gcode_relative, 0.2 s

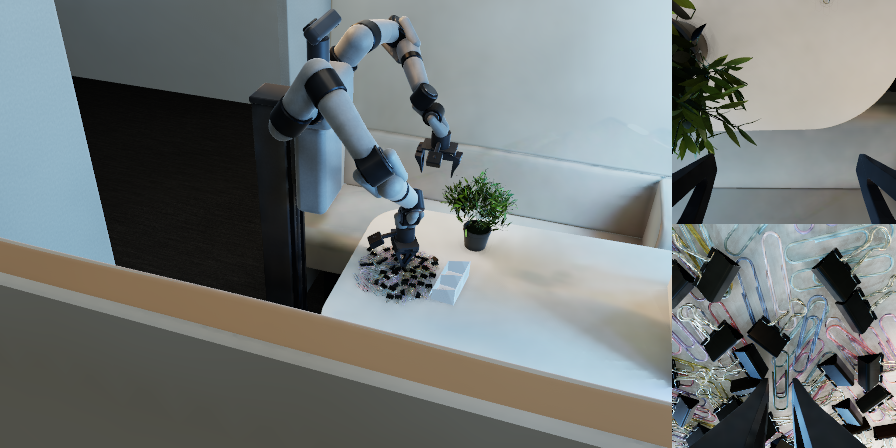R 302 -23 17, 0 -1 -100, -47 88 -1, 14. L 341 192 224, -2 2 -100, -100 -3 2, 89. Base. Camera 642 -1595 1248, -27 78 -56, 94 33 0

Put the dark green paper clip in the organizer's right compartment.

T1 G91 G1 X0.5 Y-0.2 Z-1.7 A0.0 B0.0 C0.0 S19.4
